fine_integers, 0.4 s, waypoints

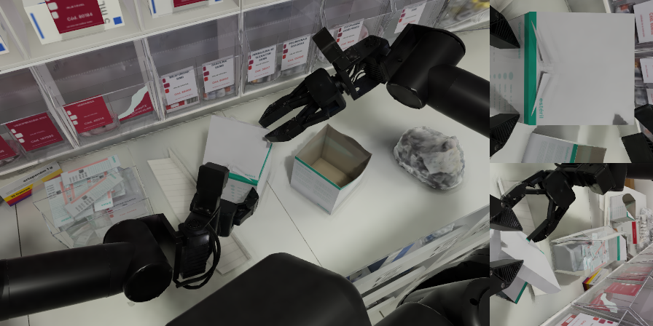R 454 -283 233, 22 80 -56, 97 -26 0, 36. L 446 -193 95, 56 -66 -50, -77 -64 0, 81. Camera 41 37 796, 51 -33 -79, -52 -85 1
45449,-28257,23329,-18720,-14391,-10008,3571,44573,-19300,9496,21802,-10183,12641,8060

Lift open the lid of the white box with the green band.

43747,-26159,24282,-18717,-15160,-9246,3506,44671,-19368,9470,21785,-10099,12651,7974
